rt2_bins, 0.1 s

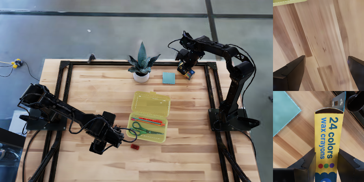R 300 -294 68, 0 0 -100, 71 -70 0, 22. L -102 165 121, 13 -5 -99, -94 31 -14, 55. Camera -301 26 1046, 42 -1 -91, 0 -100 1

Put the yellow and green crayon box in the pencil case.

0 128 129 133 128 128 128 255 128 128 128 128 128 128 80
